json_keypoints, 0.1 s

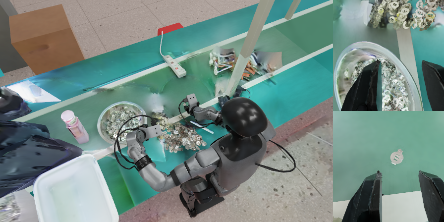R 392 -28 49, 77 -6 -64, -7 -100 1, 33. L 276 267 178, 45 -47 -76, -83 10 -55, 36. Camera -172 379 1050, 49 -23 -84, -43 -90 0
{"right": {"points": [299.7, -20.9, 125.4, 393.6, -1.7, 48.6, 389.8, -54.1, 48.8]}, "left": {"points": [221.8, 323.2, 269.6, 253.2, 270.2, 162.9, 299.3, 264.6, 193.8]}}

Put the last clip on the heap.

{"right": {"points": [306.3, -23.5, 120.5, 401.7, -8.0, 44.9, 396.5, -59.3, 45.4]}, "left": {"points": [222.0, 323.2, 269.6, 253.2, 270.0, 162.9, 299.4, 264.5, 193.9]}}
